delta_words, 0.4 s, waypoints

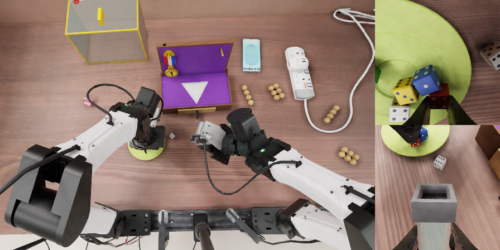R 44 709 165, -66 72 22, 33 1 94, 22. L -111 753 173, 13 99 -4, 99 -13 -2, 15. Camera 785, -1 95 30, 100 1 0

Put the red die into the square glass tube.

R right 0 tipaway 0 close 11 L right 8 up 47 away 2 tipnear 1 ccw 3 tipright 2 close 4
